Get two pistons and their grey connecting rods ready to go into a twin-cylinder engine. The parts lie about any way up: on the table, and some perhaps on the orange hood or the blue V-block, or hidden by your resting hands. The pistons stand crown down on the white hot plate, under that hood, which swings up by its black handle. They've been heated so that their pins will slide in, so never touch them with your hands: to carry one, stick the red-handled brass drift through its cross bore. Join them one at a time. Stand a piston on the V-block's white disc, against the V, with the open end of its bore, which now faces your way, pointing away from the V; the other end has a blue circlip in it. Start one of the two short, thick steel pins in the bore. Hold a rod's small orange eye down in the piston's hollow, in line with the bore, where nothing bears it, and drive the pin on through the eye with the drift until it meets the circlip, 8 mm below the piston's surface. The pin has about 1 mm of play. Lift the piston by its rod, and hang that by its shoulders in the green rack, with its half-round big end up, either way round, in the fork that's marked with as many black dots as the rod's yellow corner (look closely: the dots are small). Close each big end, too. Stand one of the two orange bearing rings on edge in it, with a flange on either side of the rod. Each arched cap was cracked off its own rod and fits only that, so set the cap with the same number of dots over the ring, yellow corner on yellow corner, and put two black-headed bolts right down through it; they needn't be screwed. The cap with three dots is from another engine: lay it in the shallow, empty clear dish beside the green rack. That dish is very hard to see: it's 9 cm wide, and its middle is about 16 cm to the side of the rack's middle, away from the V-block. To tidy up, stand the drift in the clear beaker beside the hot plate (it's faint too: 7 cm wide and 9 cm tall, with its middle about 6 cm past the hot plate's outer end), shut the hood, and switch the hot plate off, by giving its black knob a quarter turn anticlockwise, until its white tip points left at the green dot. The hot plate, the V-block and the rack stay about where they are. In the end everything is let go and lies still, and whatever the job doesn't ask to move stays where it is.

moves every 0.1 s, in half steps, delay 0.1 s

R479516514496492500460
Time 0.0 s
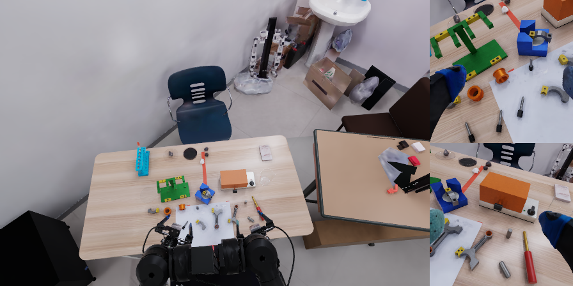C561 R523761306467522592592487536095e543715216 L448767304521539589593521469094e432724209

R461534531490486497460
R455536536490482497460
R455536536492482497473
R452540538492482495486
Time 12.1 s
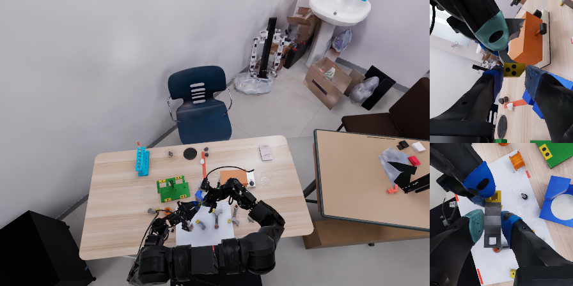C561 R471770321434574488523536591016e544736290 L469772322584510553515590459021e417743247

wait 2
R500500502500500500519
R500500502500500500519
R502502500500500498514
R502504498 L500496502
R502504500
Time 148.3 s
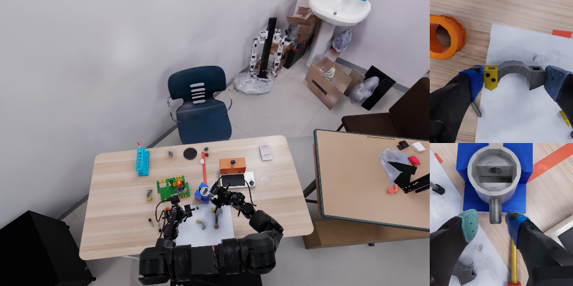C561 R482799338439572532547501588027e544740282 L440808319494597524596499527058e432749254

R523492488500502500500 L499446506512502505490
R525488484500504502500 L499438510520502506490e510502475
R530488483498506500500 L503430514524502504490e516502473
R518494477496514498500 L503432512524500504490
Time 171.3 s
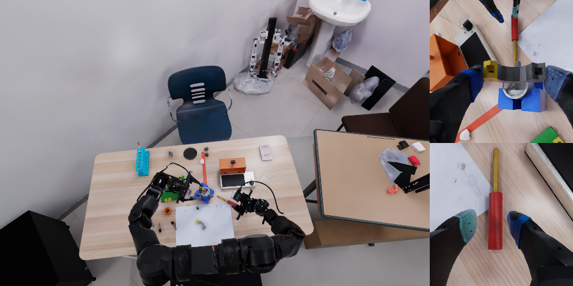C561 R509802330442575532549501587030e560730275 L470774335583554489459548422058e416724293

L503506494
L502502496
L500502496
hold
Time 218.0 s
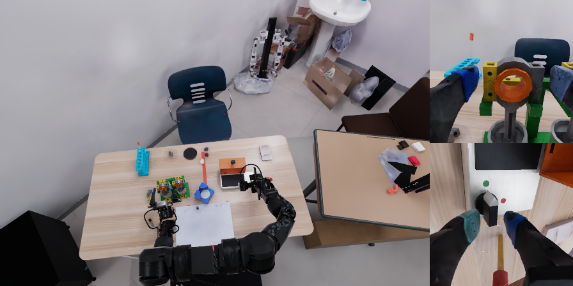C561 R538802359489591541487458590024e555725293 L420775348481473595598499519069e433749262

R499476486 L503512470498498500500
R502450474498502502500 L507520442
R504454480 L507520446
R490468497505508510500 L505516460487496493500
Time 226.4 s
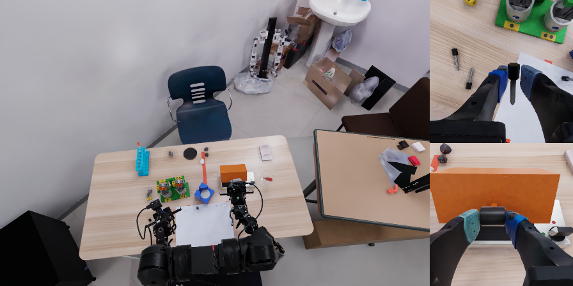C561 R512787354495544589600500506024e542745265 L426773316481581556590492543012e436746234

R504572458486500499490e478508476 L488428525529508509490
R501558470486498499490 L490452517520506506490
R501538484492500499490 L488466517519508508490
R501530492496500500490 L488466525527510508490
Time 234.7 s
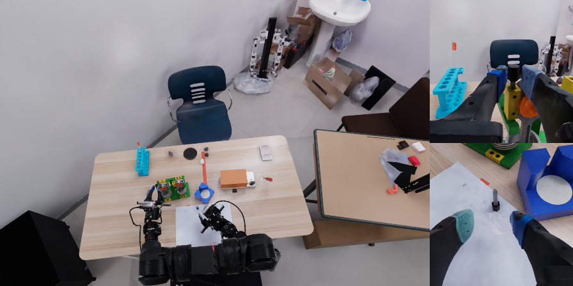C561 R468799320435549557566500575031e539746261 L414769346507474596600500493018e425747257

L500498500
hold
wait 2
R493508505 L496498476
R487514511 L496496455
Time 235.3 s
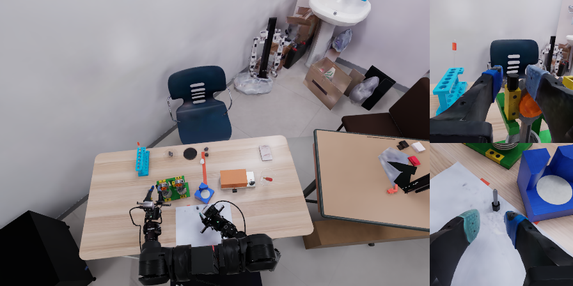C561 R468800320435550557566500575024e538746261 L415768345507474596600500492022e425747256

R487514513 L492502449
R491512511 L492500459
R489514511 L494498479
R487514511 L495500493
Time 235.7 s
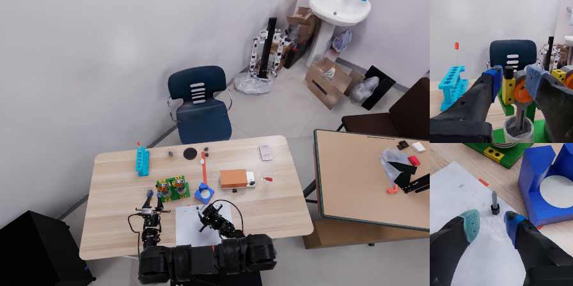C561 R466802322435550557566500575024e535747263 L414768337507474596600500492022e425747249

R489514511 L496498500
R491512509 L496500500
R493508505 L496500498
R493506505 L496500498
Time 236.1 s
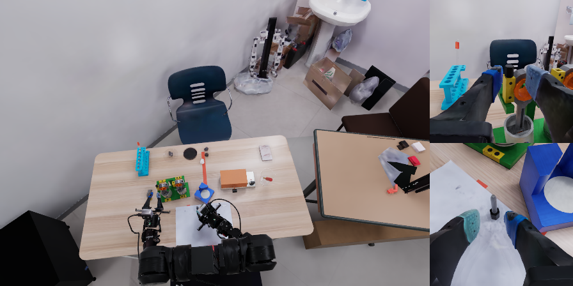C561 R464805324435550557566500575024e532748266 L414768337507474596600500492022e425747248

R493510505
R491510507
R493508505
R498502504
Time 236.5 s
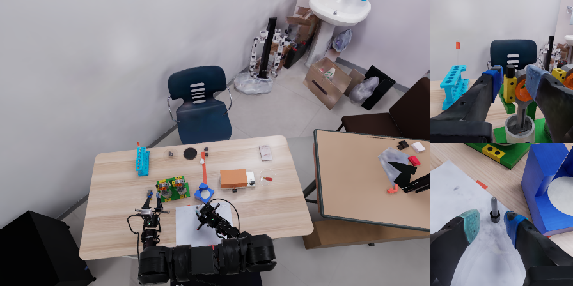C561 R462807325435550557566500575024e529748267 L414768337507474596600500492022e425747248

hold
hold
hold
R500500502500500502476 L500500500498500500507
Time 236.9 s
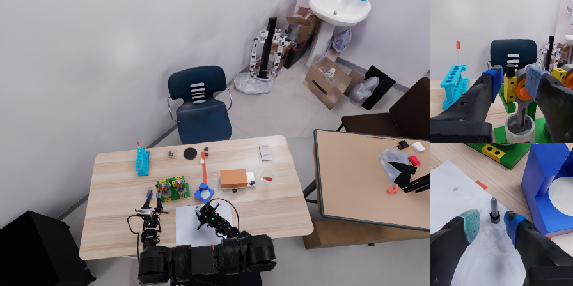C561 R462807325435550557566500575024e529748267 L414768337507474596600500492022e425747248

R500500502502500500476 L500498500498500500507
R500500502500502500490
R500500500500502500495
R500500500500500500495
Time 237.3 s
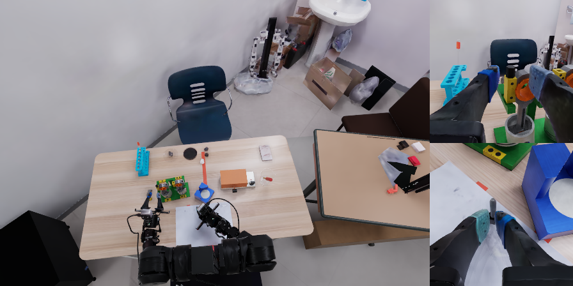C561 R462807325434549557566500576005e529748267 L414768337507475597600500493029e425746247

R500500500500500500495
R506470501498502500495 L521502492503504512500
R510442501 L544504482506510527500
R506446503 L539506485502510520500
R520452500492504505495 L535504487503510516500
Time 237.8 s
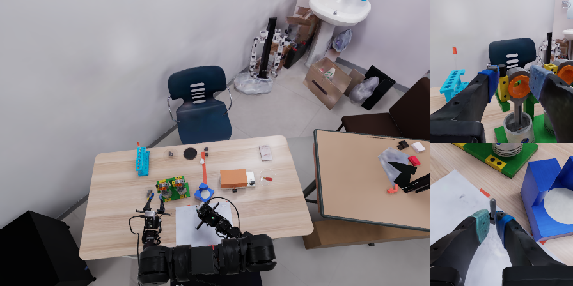C561 R462800325434550556565500576005e533748266 L418768335512474596599510490029e425746247

R539448491479506508495 L541500486504512522500
R537446495483506511495 L540502483504512520500
R535444495483506513495 L540502483504510520500
R539442493477506512495 L544504484504510524500
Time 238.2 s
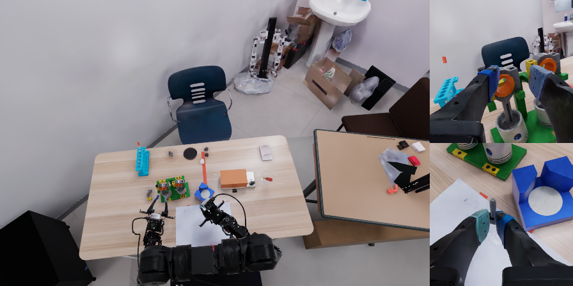C561 R468791324434553553568514572005e541745263 L424769332522474594596524484029e424746245

R538448497481506508495 L542502484504510520500
R536446497481506512495 L542502482504512522500
R543446494475508514495 L548504480504514526500
R536458499483506509495 L537504485502510520500
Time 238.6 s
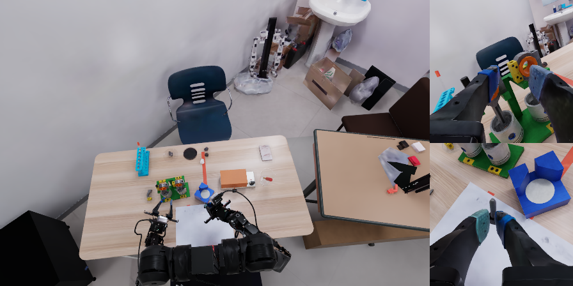C561 R476781322431556546570532564005e548742260 L432769329533477592589541479029e424745242

R528464498483506509495 L542504484504510520500
R531464493473508514495e515490489 L552504478506514529500
R528468500471510515495 L558506475503516532500
R522476502471510513495 L558504475505514533500
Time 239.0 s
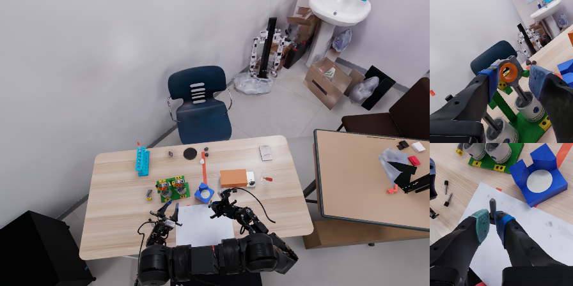C561 R481773321428557540569549553005e552739259 L441770325544481588578557474029e423744239

R514490501469510513495 L558504475505514531500
R510496503471510515495 L558504475505516531500
R508500503469510515495 L558502475505516533500
R508502503467510515495 L558502475505516533500
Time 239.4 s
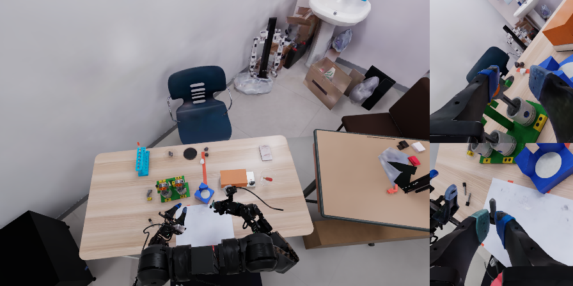C561 R483771320424557530565567536005e552739259 L452771321555490583559574469029e422742236

R503498506469510515496 L552500476506514527500
R501498508471510515495e464522497 L544500480506510523500
R493498507471510515496e452528496 L533500485503508516500
R487498507466512517496 L525500488501506510500
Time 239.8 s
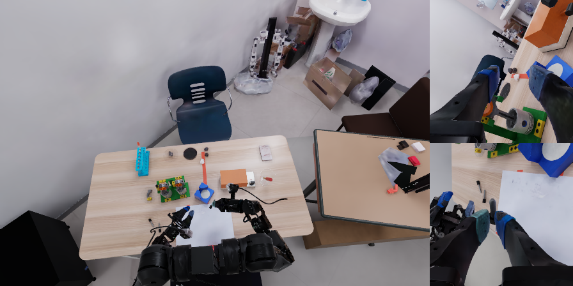C561 R483771320419555522558580515005e548742260 L461772317563499578541585468029e420741233

R479500506467512515496 L513500493502504504500
R475498510469512515496 L507500495
R469498507471508515496e443520509 L504500498
R471498506477506512496e437520505 L504500498
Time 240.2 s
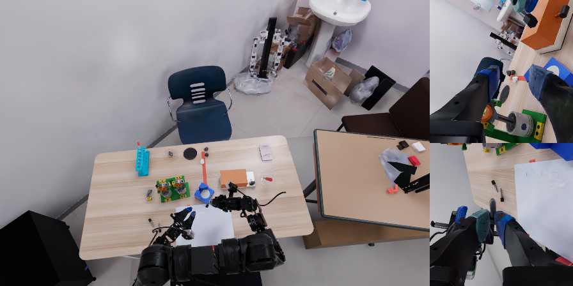C561 R478771321415550516549586490005e541745262 L462772316564501577538586468029e420740233

R475496508481506512496 L504500498
R490498505489504507496 L504500498
R492500505490504505496
R490498503488504505496e470506503
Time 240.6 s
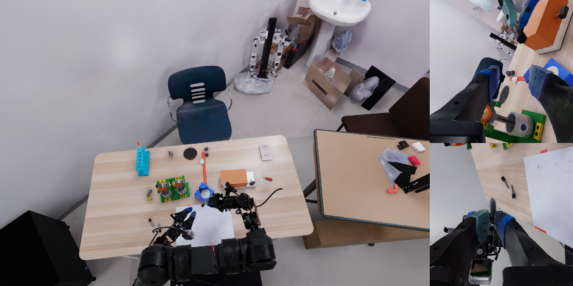C561 R474771321412546513543588479005e533748263 L463772316564501577538586467029e420740233

R486498505487504507496e466506503
R485496507487506507496
R488500505487504507496
R494498503492502505496
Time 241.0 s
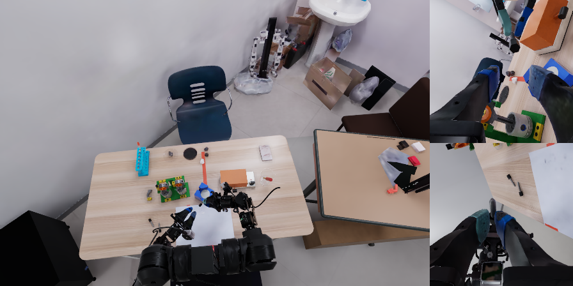C561 R471771322411544511539587470005e528749264 L463772316564501576538586467029e420740233

hold
R502498504
hold
hold
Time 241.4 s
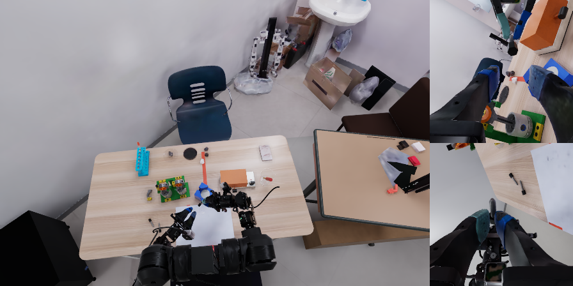C561 R470771322410543510538587467005e528749264 L463772316564501576538586467029e420740233

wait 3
L509500511
L516498520500500502500
L518494524
L516494520
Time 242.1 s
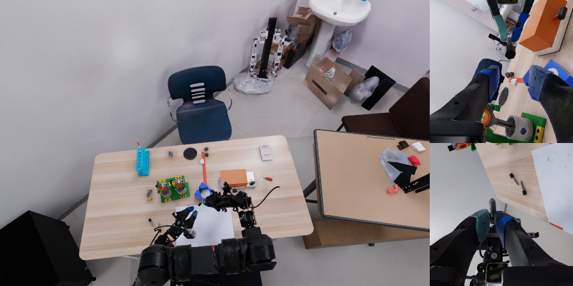C561 R471770322410543510537587467005e527749264 L465772318565502576537587467029e421741234

L513494515
L511496515
L509500515500500502500
L509500515
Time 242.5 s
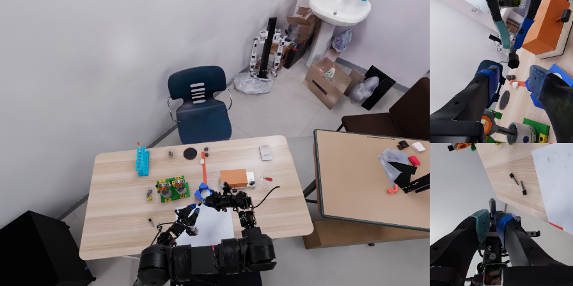C561 R471770322410543510537587467005e527749264 L467772320565501576536587467029e422742236

L509500515
L509502511
L505502507
L502502504
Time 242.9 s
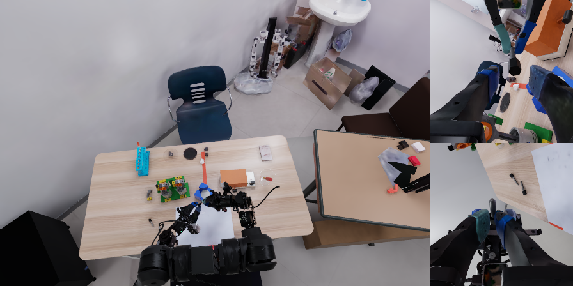C561 R471770322410543510537587467005e527749264 L469771322565501576536588467029e423743237

hold
hold
L500500502498498498471
L500500502498498498471
L500500502498500500485
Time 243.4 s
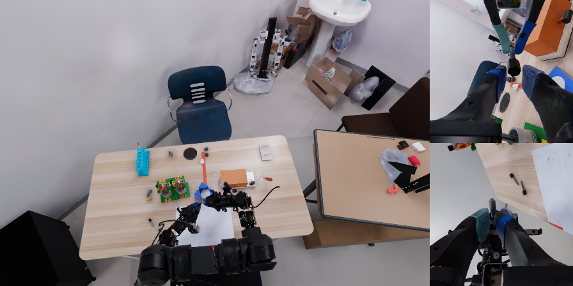C561 R471770322410543510537587467005e527749264 L469772322565502576536587467013e423743238

L500500500500500500489
L498500502500498500489
L500500502500498500489
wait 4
R498500498500500500519
R498500498500500500519
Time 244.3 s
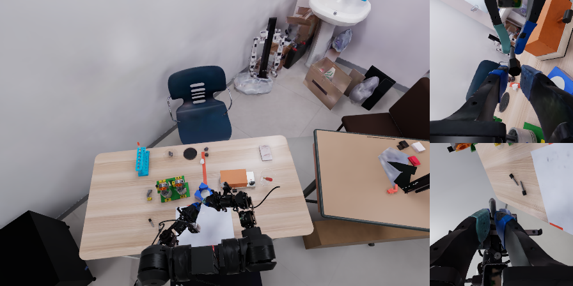C561 R471771323410543511537586467007e527749264 L469772323565502576536587467011e423743238

R500500498500500500514
hold
hold
hold
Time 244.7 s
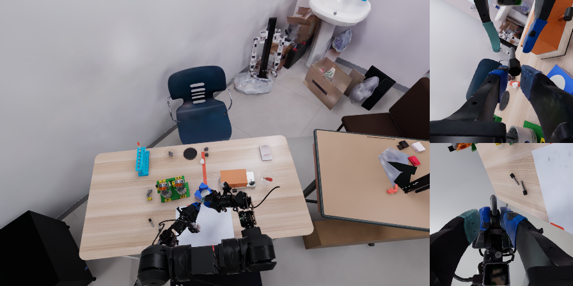C561 R470770322410543511537587466024e528749264 L469772323564502577536587467011e423743238

hold
R528490498
R555478495
R570474498502502496500
R542486498 L486478505486494503490
R514496501 L473458512473488508490
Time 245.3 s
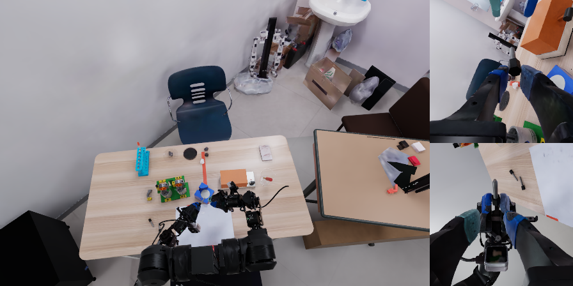C561 R479766321410543510538587467024e532748263 L469772323564505577536586464011e422743237

Re488502497 L462438519473484508490
Re488502499 L464438519473486508490
L466438519473486510490
L466438521473484510490
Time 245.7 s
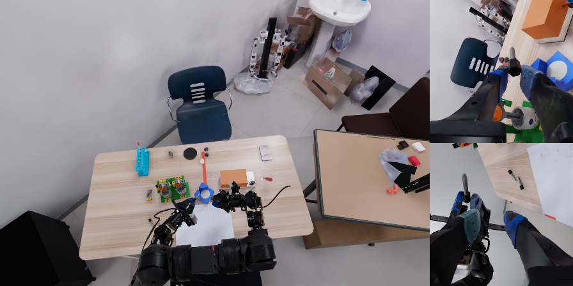C561 R480766321410543510538587467024e532748263 L462763326555527579536578449011e418740235

L466444521475484508490
L464448525477484510490
L466460525475484510490e485510555
L468466525475484508490e456492568
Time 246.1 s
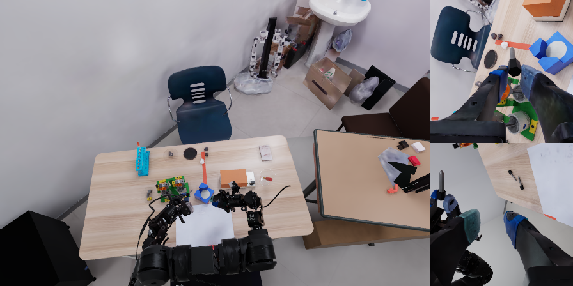C561 R480766321410543510538587467024e532748263 L455755329544548576538566436011e418741239

L464484523473486512490
L464490523473486512490
L462494523471484510490e469482574
L460496523471484511490e463470575
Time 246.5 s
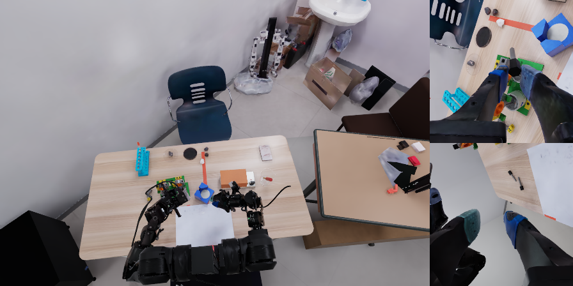C561 R480766321410543511538587467024e532748263 L449752333533566567543553427011e412740253

L460496525471484513490
L462496523469484511490
L462498523469484509490e476458566
L462500523469484509490e477452560
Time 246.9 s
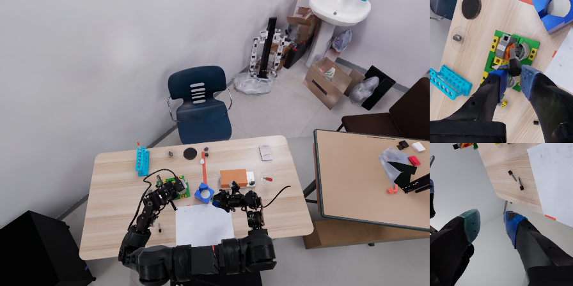C561 R480766321410543511538587467024e532748263 L442753336522582553548538421011e407735267

L456504522469484511490
L462506523469484509490
L458510520469482511490
L454510520469482513490
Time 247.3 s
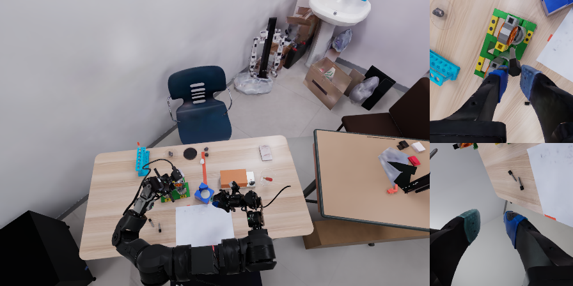C561 R480766321410543511538587467024e532748263 L436754340513593534554522419011e404724279

L454510518467484511490
L452510520467482511490
L456512520469482511490
L464512517473486510490
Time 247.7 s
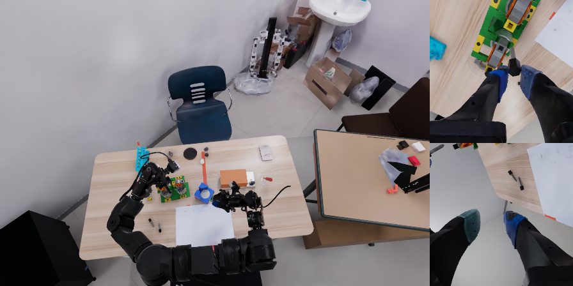C561 R480766321410543511538587467024e532748263 L428757343504599512562507422011e403712288

L473506512483490509490
L486510505492494505490
L494514501
L496516500
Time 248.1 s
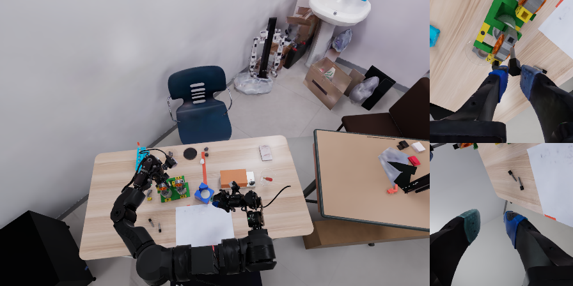C561 R480766321410543511538587467024e532748263 L424759345499600502566502425011e406707294

L498518498
L498520498496498502490
L498518498
L498518498
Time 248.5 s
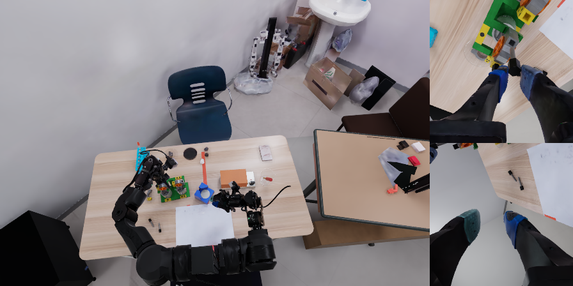C561 R480766321410543511538587467024e532748263 L424762345499600501567501425011e407708294

L496512498
L498506496
hold
hold
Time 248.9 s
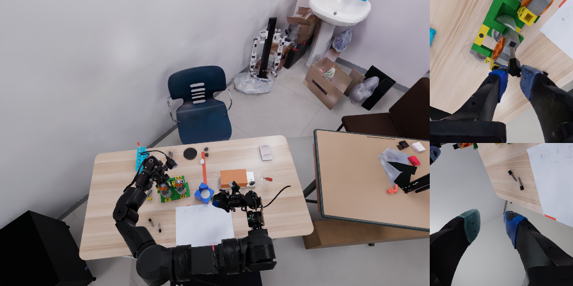C561 R480766321410543511538587467024e532748263 L424764345499600500567501426011e407709294

L498502498
L498502498
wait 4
L498506500
L500510500502502498490
L500514500
L498516498
L498518500
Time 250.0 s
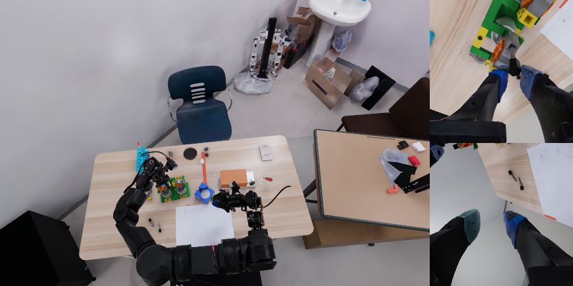C561 R480766321410543511538587467024e532748263 L424766345500600501566501425011e407710294

L498518500
L498514500
L500512500
L500514502
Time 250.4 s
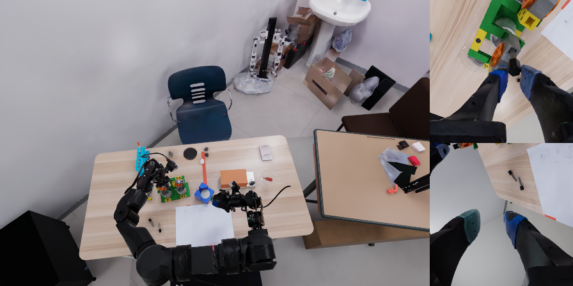C561 R480766321410543511538587467024e532748263 L424769345500600501566501425011e408711294

L500516500
L500512500
L500506500
hold
